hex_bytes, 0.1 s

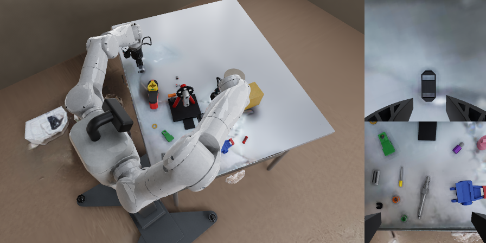R 127 865 498, -17 98 14, 95 12 30, 89. L -276 1144 1087, 0 100 1, -32 0 95, 41. Camera 1199, 0 86 51, 100 0 0

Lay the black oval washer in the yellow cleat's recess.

8008008008008008000238067FA8178008008008C8
